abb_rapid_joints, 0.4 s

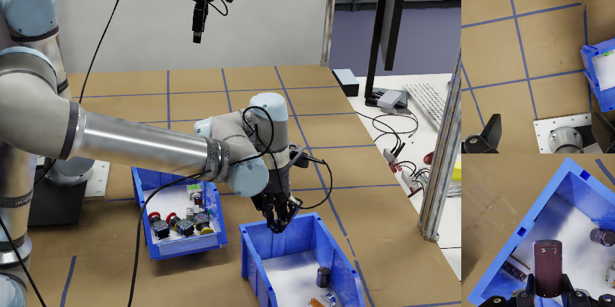R joints 102 -74 96 -118 -92 -34, 572 -128 174, 10 -1 -100, 72 -69 8, 28. L joints -70 -84 -79 -113 94 30, 423 408 435, -11 4 -99, -15 -99 -2, 88. Camera 374 -1120 990, 8 85 -53, 100 -9 0
T_ROB_R: MoveAbsJ [101.7,-73.7,95.8,-118.0,-92.5,-34.3], vmax, fine, tool0;
T_ROB_R: g_MoveTo 28.4;
T_ROB_L: MoveAbsJ [-69.5,-84.0,-78.8,-112.5,94.2,29.5], vmax, fine, tool0;
T_ROB_L: g_MoveTo 87.6;

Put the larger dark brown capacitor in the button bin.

T_ROB_R: MoveAbsJ [102.4,-75.0,95.4,-116.7,-92.6,-33.5], vmax, fine, tool0;
T_ROB_R: g_MoveTo 0.0;
